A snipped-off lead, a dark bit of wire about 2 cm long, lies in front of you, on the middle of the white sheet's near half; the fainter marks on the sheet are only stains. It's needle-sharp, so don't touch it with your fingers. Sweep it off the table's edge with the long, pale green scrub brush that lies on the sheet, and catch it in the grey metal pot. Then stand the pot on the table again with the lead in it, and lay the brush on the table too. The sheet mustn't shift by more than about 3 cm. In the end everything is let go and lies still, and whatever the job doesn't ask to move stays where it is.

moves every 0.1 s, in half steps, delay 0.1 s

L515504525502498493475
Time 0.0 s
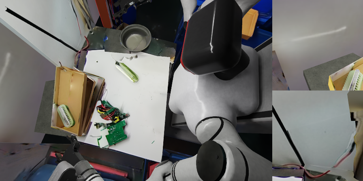C574 R472633396418557502502499600064e567623369 L430634235429558540548499588065e525623213

L532506549502494485475
L553510587504492476484
L564512605505490472500
L569512616505492472500e466498536
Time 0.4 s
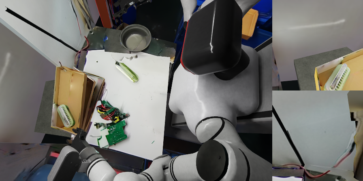C574 R472633396418557502502499600064e567623369 L438636247435566537541490591041e522624218

L568512612505490472500e460492536
L567512606503490472500
L568510610505490472500
L570508618506492469500e457480576
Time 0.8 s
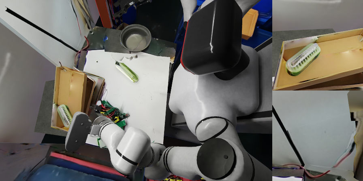C574 R472633396418557502502499600064e567623369 L452640269448578535529478593041e515622229

L570508618506490469500e462476573
L568508612505492472500
L571510615507492471500
L573510615506492469500
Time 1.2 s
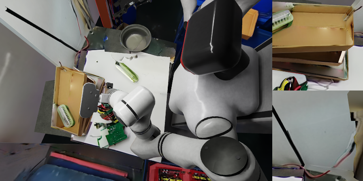C574 R472633396418557502502499600064e567623369 L467642293464586535514468594041e508618244

L571510615505492472500
L571508615505492472500
L571508615507494471500
L571508615507494471500
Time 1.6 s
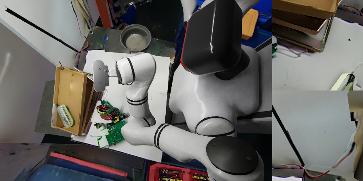C574 R472633396418557502502499600064e567623369 L481645316481591536497463593041e503611254

L573510613507492471500
L573510613507492471500
L570512611507492471500
L557532600506492478500
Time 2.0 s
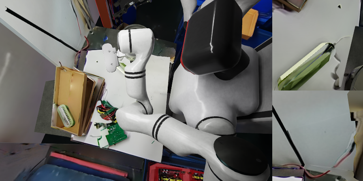C574 R472633396418557502502499600064e567623369 L496648338498592539481461590041e500603263

L546552591506494484500
L526564563502498491500
L512566544
L504538522
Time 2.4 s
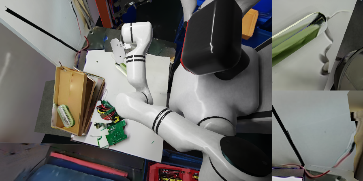C574 R472633396418557502502499600064e567623369 L503659354506591541474461588041e500597269

L502508508
hold
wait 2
L506526515
L512554528
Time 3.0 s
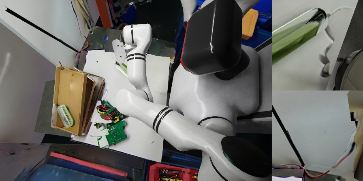C574 R472633396418557502502499600064e567623369 L504663356506591541474461588041e500595271

L511562532500500500486
L507558533502500499486
L506540528502500501490
L503522518
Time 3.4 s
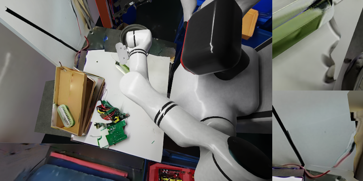C574 R472633396418557502502499600064e567623369 L505676362506591542474461588028e502590276

L505510509500500500472
L503502503500500500473
L502500499500500500484
L501502498500500500494
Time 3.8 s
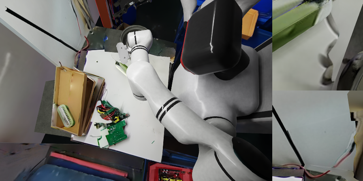C574 R472633396418557502502499600064e567623369 L505677364506590543474460588007e504586279

L503504495498500499494
L503504495498502499494
L503494497500500500494
L503484497
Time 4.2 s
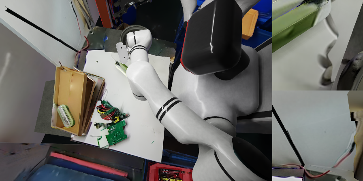C574 R472633396418557502502499600064e567623369 L505677364506590543474460588007e503586279

L499468498502502501494
L494456502507500504494
L492470502505500503494
L490488503
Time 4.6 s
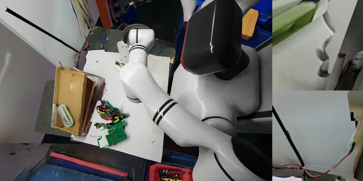C574 R472633396418557502502499600064e567623369 L507672363506590544474459587007e499583277

L495496504
L501496504
L501498504
L501498504
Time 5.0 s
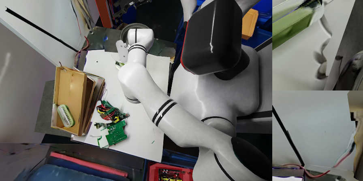C574 R472633396418557502502499600064e567623369 L506671363505590544475459587007e498582276

L501498504e499490502
L499496504e498490501
L498494507
L497494505
L499496504
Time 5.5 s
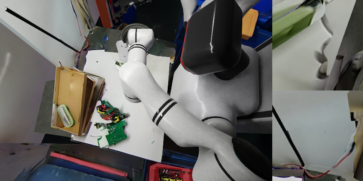C574 R472633396418557502502499600064e567623369 L506671363506590544474459587007e498581276

L499496504
L497496505
L497496505
R501502496499502498500 L500478494507500502494
R502504491499502496500 L502458485511500503494
R501506481498504492500 L496454449512504505494
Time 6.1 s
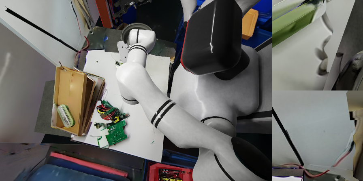C574 R472633396418558503503499600064e567623369 L508669361506589546474457587007e495580273

R500508477495506489500 L492458419512506505494
R501512466494508485500e485492514 L494478388507510502494
R504514463493510481500e478490519 L493490377503512503494
R507516457493512475500 L495498371501510502494
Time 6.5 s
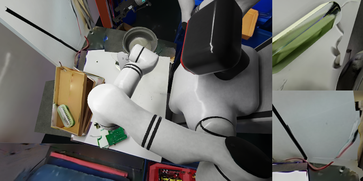C574 R473636390424565504510504599064e563622369 L509663343507586550481452586007e483574256

R505520449492514471500 L498498372502510501494e474520368
R502520439491514469500 L498498372502510501494e488526358
R505522436489516468500 L501502369502508499494
R504524431487516466500e426466504 L501502369502510499494
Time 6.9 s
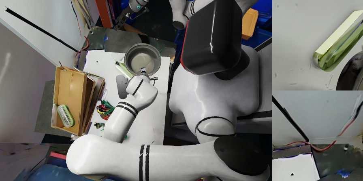C574 R474641380441580507523508597064e551619370 L511664315512586549489452587007e479575231

R505524430487518466500e430462503 L501500369500510500494
R506522438490516465500 L502498371500508500494e546478359
R507522436488516466500 L505500368502508499494e563472360
R505524430487518466500 L508504363499506498494
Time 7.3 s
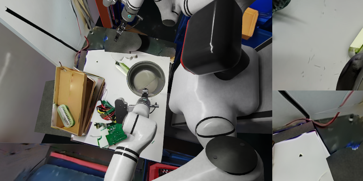C574 R476647366464593505539510592064e536612369 L513664288516586548500451587007e484570205

R507526428487518466500e447464480 L504502364499506498494
R507524428487516466500e452460484 L495500371499504498494e582434415
R505522434487516466500 L483502372500496500494e610472403
R505524434487516466500 L491508361498494494494e620486411
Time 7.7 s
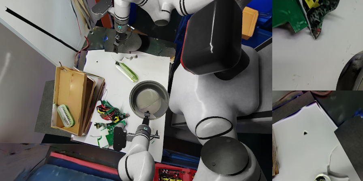C574 R478652352488599498554508584064e525605363 L513665263519586547509451587007e498557186

R505526430487516468500 L495514348496494493494e614488431
R505532436488516472500e469466479 L490512368498490494494e589492455
R505540443489514474500e473466487 L495512393498490492494
R500546471494508485500 L495508429500494494494
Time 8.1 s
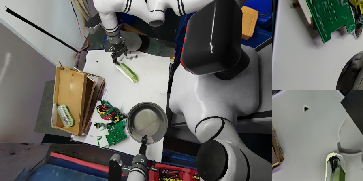C574 R480659339510599489565501576064e519600357 L510668236520587546508452587007e517556174

R497550490 L494504450
R501532498 L500500479
R504512499
L502498506
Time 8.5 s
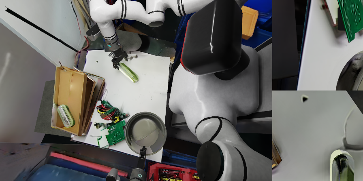C574 R480667337514598487567500574064e518599356 L509669226521586546506452588007e521556172

L501498504
hold
hold
R485524514
R471548531
